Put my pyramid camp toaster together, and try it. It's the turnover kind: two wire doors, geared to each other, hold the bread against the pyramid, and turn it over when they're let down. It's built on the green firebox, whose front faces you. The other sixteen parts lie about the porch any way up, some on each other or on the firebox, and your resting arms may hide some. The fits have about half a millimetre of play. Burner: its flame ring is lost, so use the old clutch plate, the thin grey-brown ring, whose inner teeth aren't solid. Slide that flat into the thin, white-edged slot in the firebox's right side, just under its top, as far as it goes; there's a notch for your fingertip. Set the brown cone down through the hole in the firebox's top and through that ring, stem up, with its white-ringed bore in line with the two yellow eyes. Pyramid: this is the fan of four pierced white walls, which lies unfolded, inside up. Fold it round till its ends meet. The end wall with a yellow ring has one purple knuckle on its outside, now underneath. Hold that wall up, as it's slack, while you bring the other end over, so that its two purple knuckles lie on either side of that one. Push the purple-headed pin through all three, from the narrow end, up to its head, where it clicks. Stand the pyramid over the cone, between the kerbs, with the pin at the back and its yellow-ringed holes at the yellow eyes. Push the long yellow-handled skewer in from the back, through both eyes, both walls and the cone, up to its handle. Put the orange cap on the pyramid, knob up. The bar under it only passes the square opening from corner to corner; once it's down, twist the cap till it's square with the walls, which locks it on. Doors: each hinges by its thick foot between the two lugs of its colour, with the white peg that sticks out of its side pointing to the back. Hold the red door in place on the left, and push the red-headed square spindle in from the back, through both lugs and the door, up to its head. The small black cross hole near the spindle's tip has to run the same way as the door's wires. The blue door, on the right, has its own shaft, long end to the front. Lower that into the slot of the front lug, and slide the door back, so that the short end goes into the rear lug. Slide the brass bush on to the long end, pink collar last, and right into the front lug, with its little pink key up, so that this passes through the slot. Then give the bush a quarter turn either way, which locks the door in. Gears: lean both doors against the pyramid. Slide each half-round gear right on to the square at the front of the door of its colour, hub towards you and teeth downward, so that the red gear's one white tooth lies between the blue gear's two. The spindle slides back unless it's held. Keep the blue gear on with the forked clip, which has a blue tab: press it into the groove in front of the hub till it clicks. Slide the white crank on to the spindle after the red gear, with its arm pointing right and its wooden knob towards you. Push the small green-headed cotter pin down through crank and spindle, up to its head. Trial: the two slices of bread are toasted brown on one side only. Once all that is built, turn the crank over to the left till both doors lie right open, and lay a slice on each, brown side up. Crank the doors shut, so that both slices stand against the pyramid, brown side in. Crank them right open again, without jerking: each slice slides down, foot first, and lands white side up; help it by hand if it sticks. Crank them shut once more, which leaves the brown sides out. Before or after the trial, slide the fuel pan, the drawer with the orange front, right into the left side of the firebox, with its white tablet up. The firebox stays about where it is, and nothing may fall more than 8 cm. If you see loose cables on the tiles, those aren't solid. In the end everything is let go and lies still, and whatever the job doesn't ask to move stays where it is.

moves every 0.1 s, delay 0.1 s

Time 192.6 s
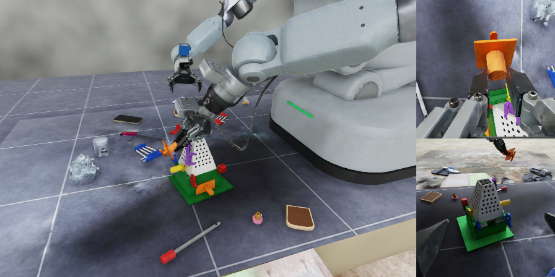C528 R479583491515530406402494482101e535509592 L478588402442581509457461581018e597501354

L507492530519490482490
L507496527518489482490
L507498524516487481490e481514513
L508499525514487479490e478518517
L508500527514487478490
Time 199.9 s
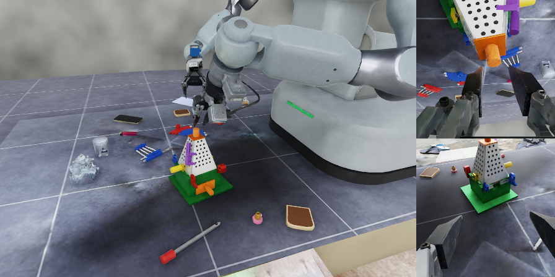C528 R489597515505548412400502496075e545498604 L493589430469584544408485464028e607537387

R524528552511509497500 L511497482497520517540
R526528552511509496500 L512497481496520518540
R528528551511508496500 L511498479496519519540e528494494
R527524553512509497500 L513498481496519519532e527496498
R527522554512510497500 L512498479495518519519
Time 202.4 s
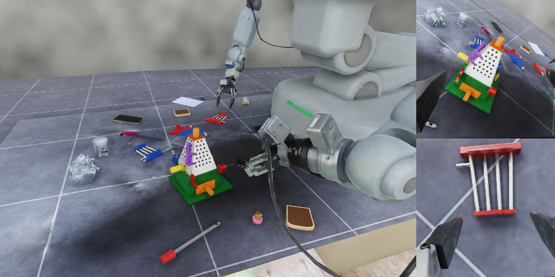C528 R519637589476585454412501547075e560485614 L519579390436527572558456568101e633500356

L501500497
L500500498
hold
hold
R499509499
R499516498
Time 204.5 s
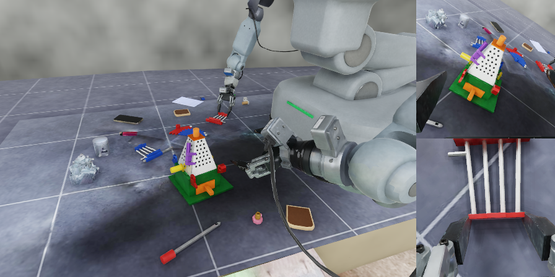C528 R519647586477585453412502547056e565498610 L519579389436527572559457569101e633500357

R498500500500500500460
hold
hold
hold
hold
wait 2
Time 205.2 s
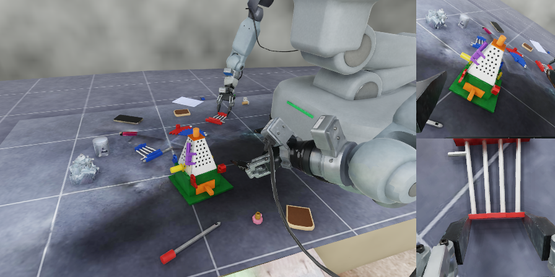C528 R518647587477585453412502547056e564495611 L519579389436527572559457569101e633500357

hold
R500493500
R500486500
R506470498
R511457494499500500490
R522449489498500498490
R528447484497501498490
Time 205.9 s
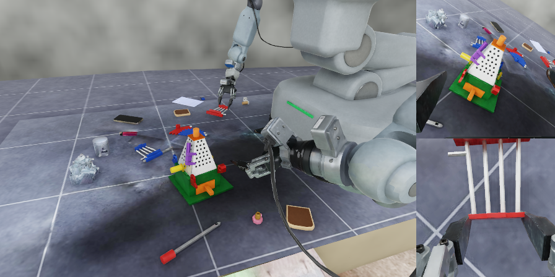C528 R521631587476585454412501548056e558479613 L519579389436527572559457569101e633500357

R533447478497501496490
R536448474496502494490
R532453462494505491490
R530460455494508487490
R524467445492510485490
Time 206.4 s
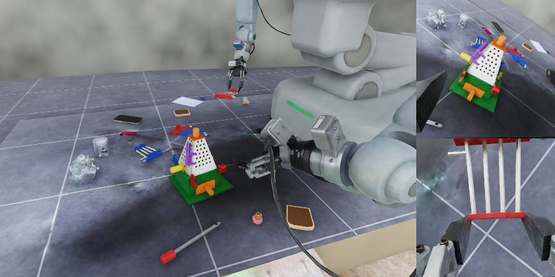C528 R532608577480585451417511554056e541455611 L519579389436527572559457569101e633500357

R521472441491512484490
R518476437491513483490
R514478436491512483490
R509481434491512483490
R506484435492513483490
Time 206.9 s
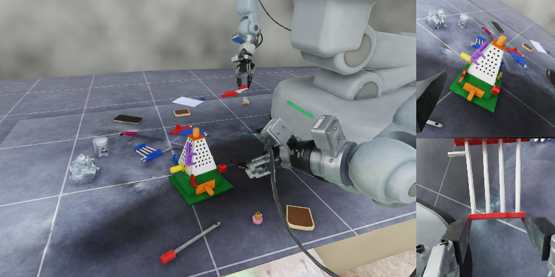C528 R542596547495582443442544569056e535448607 L519579389436527572559457569101e633500357

R502487433492513482490
R501489432492513481490
R496492432493513481490
R495494433494512481490
R491494434495512481490
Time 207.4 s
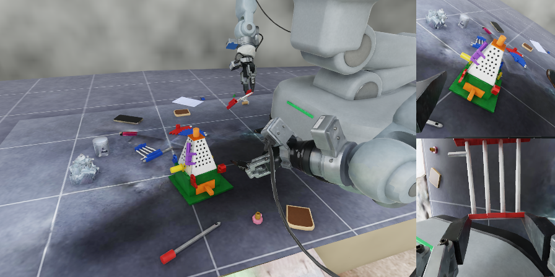C528 R544593515509576435481565574056e546462611 L519579389436527572559457569101e633500357

R489494435495513481490
R486494435496512481490
R485496438497512481490e526583481
R483497438498511481490
R485499439498510479490
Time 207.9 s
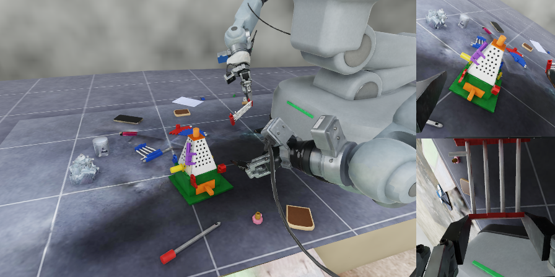C528 R541591484522567429524567571056e561498607 L519579389436527572559457569101e633500357

R482499440499510479490
R481502443501510479490e477551456
R479502443501509479490e475547451
R477503444502509479490
R474503445503509478490
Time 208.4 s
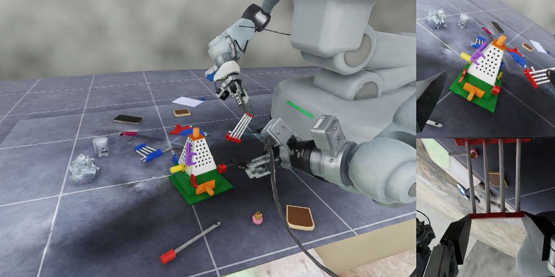C528 R533591453534556425560549563056e557527582 L519579389436527572559457569101e633500357

R473503446503508478490e508554415
R469502446503508478490e511547406
R467502446503509477490
R458504458503508481490
R453505469503506485490
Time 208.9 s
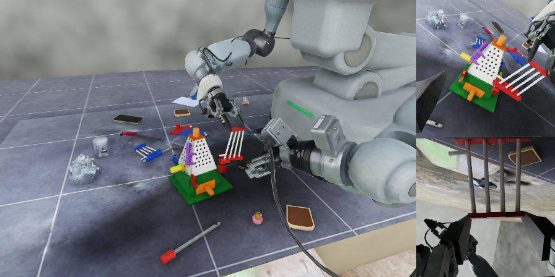C528 R520591426545546423580519557056e553544546 L519579389436527572559457569101e633500357

R454505484503504490490
R460504494502502494490
R472504500501501497490
R482503500
R493502500
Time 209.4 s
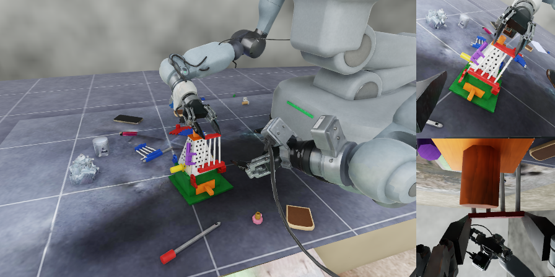C528 R503593421546544423583510555056e542542530 L519579389436527572559457569101e633500357

R498501501
R500500500
hold
R499502502499501500490
R497504503
R496507504499502501490
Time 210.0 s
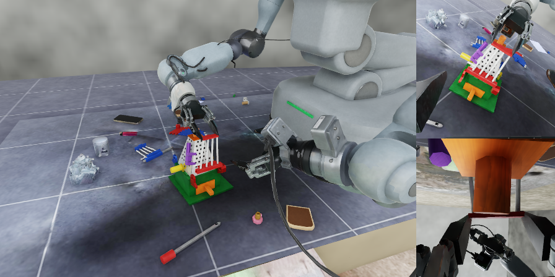C528 R502594421546543422583510555056e541542529 L519579389436527572559457569101e633500357

R496506503
R500505505
R503504505
R500505504501502498490
R497505502502502497490
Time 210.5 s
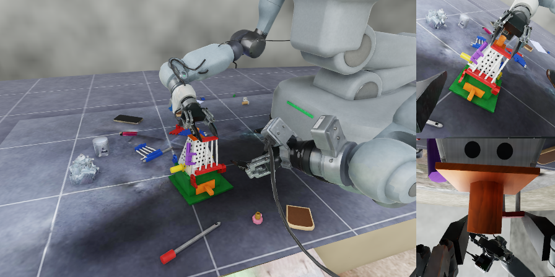C528 R502596423544543421584511553056e542542529 L519579389436527572559457569101e633500357

R496506502503502496490
R496507501502502496490e498499490
R496507501502501496490e499499489
R496507501502501496490
R496507501502501497490
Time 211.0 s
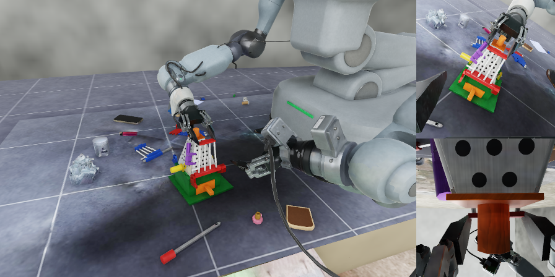C528 R499599423545543422586504551056e541542527 L519579389436527572559457569101e633500357

R497506501502501498490
R498503501
hold
hold
hold
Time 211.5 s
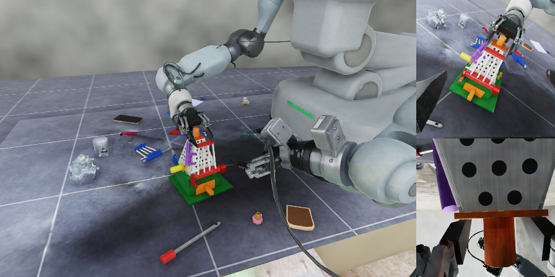C528 R499600423545543422586501550056e540541526 L519579389436527572559457569101e633501357

L494508496500496497460
L489516492500493493460
L479529485500487487460
L471540479500482483460
L469545478500479482470
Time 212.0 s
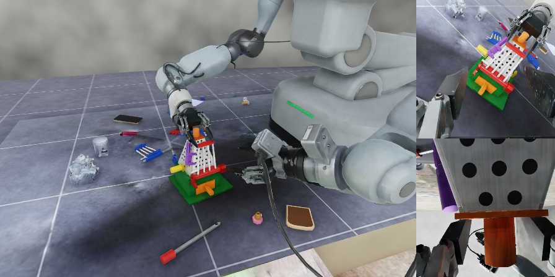C528 R499600423545544422586501550056e540541526 L511591382430539559537449578048e631505358

L468545478500478482482
L468545478501477484494
L466544478501477485500e484533520
L467544477501475486500e482536525
L464539474501473488500
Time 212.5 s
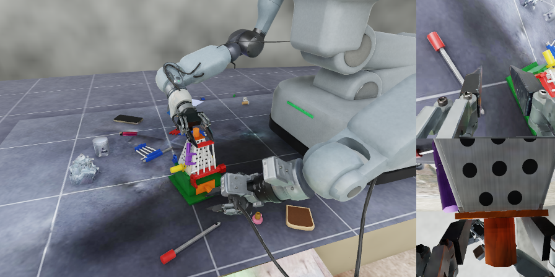C528 R498600423545544422586501550056e540541526 L494615370426561528485444582030e623517366

L467538476501474489500
L467534477501475491500
L475531481501480494500
L481529484500485496500
L490522486499490497500
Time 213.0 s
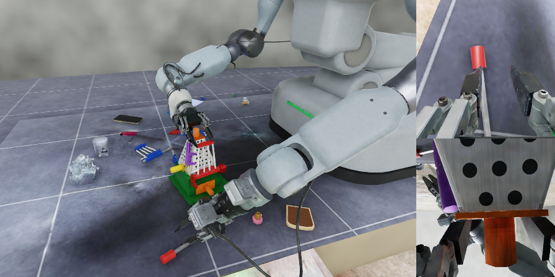C528 R498600423545544422586501550056e540541526 L481634360430571501448448568030e611531378

L493513492500494498500
L497506494500497499500
L499501497
hold
hold
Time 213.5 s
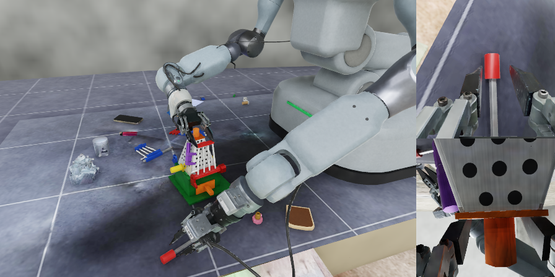C528 R498600423545544422586501550056e540541526 L479637358431572497443449565030e605534382

hold
L496507501500499500500
L494513503
L494515506500499499500
L496512503
L495509501
L495507500
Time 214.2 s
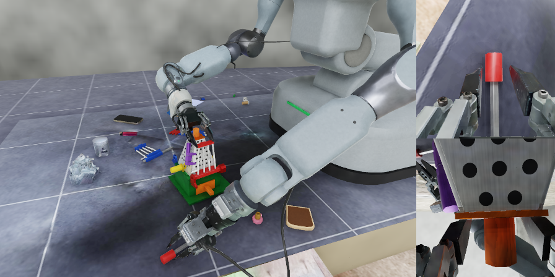C528 R498600423545544422586501550056e540541526 L476642359431573495442449564030e600535384

L495507500
L497504500
L497504500
L496505501
L496505502
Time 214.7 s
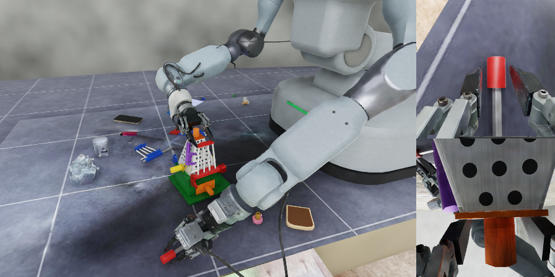C528 R498600423545544422586501550056e540541526 L474644358432573495442449564030e596535385

L498504501500500500492
L500503500500500500492
L500502501500500500473
L500501502500500499477
L500501502500501499481
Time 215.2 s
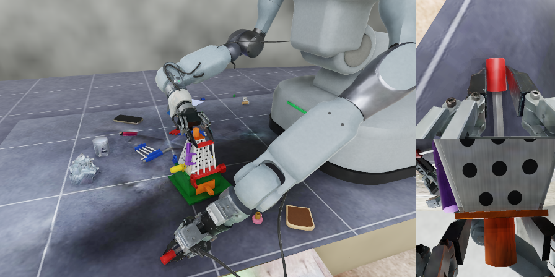C528 R498600423545544422586501550056e540541526 L474645358432573495442449563021e595535386

L500501502500501500481
L500501501500500500481
hold
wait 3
L500494501
L500487501
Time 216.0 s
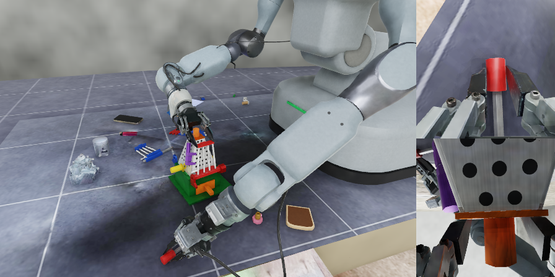C528 R498600423545544422586501550056e540541526 L474645359432573495441450563021e596535385

L495469504500501500490
L491456507499502500490
L479447519499504501490
L473447528500505501490
L464460538500507500490
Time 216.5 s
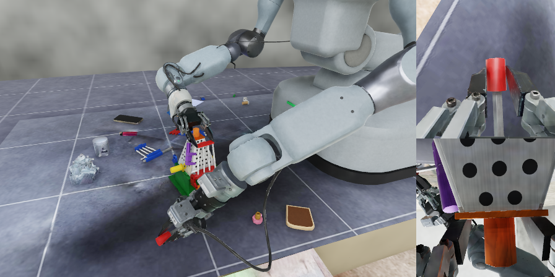C528 R498600423545544422586501550056e540541526 L469627365434575497442452566021e599533383

L459472540499508499490
L457489543499508499490
L460503541499507498490
L470513531498506497490
L475513524499505498490
